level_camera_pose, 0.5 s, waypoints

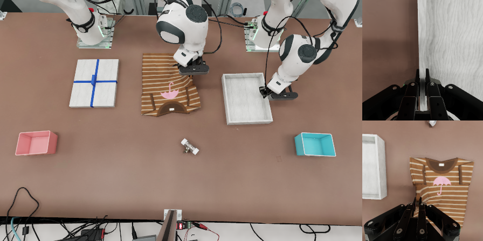R 51 796 507, 0 100 1, -100 0 -6, 12. L 462 905 442, 0 100 0, -100 0 -3, 9. Camera 933, 0 95 31, 100 0 0
R513699377500600501400500494012 L615726361500600500400500497009

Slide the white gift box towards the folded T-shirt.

R473684377512599501401512494000 L603724363501600500400501497000
